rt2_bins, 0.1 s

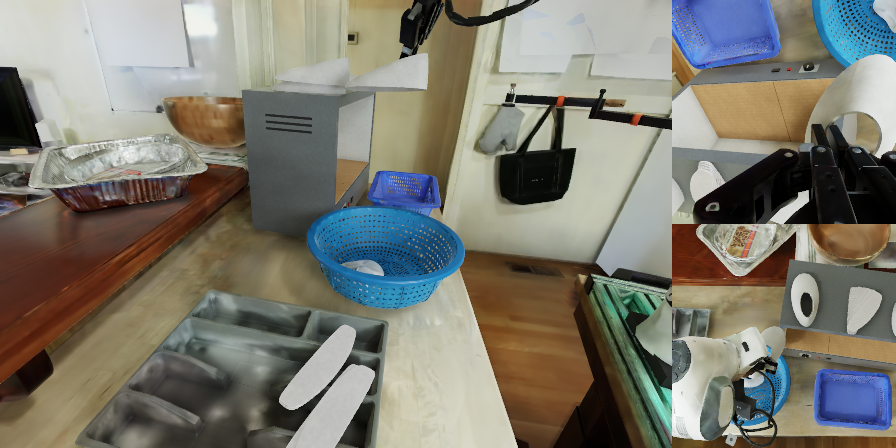R 546 -28 411, 32 -32 -89, 13 95 -29, 4. Camera 403 608 401, 35 -83 -44, -92 -40 4

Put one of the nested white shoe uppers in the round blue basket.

0 121 134 107 130 132 116 254
